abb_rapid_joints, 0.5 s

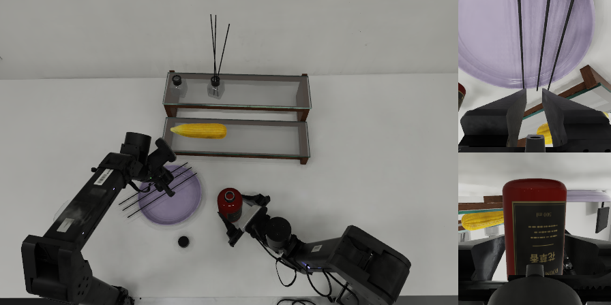R joints 51 98 21 67 2 -1, 265 7 66, 64 74 -19, -76 65 0, 69. L joints -10 94 69 -43 16 39, 356 186 76, 29 -34 -90, 79 62 2, 19. Camera -10 -7 906, 47 1 -88, -1 -100 -2
T_ROB_R: MoveAbsJ [51.0,98.2,21.0,66.6,1.8,-1.3], vmax, fine, tool0;
T_ROB_R: g_MoveTo 69.5;
T_ROB_L: MoveAbsJ [-10.2,94.2,69.2,-43.3,16.3,39.0], vmax, fine, tool0;
T_ROB_L: g_MoveTo 18.6;

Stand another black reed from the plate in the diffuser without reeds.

T_ROB_R: g_MoveTo 28.3;
T_ROB_L: MoveAbsJ [-9.2,91.8,64.1,-47.2,13.9,43.4], vmax, fine, tool0;
T_ROB_L: g_MoveTo 17.5;
